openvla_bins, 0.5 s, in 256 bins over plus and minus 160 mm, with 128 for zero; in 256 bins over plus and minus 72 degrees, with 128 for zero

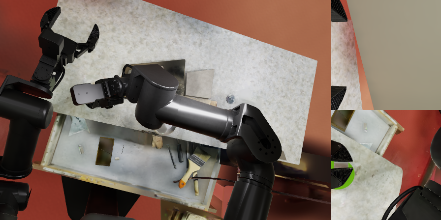R -252 -33 769, -67 14 73, -23 -97 -3, 10. L -267 -295 722, 26 -89 38, 90 37 25, 105. Camera 860, 23 -2 -97

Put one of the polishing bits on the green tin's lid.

129 128 125 128 128 128 61 148 192 133 99 115 175 70
